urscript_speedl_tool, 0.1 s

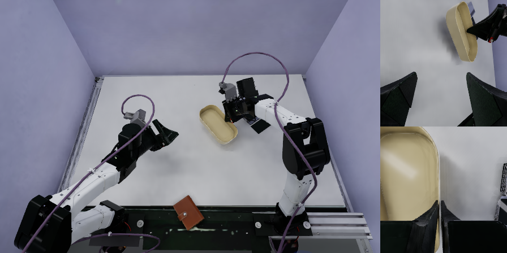R 143 809 554, -47 78 42, 78 13 62, 2. L -101 736 424, 52 37 77, 68 -72 -11, 72. Camera 885, -2 84 53, 100 2 0

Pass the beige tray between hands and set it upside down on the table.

speedl(in_tool([0.096, -0.049, 0.020, 0.15, 0.38, -0.18]), a=5) # right
rq_move(255) # right
speedl(in_tool([-0.025, 0.007, 0.125, -0.40, 0.13, -0.18]), a=5) # left
rq_move(43) # left
